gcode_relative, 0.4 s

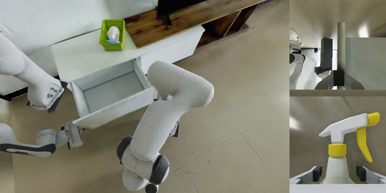R -366 -386 38, 27 -2 -96, -94 -20 -26, 69. L -193 170 228, 60 -80 -7, 80 60 -1, 0. Camera -269 -311 1217, 40 9 -91, 20 -98 0

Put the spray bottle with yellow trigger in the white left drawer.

T1 G91 G1 X0.0 Y0.0 Z0.1 A0.0 B0.0 C0.0 S69.2
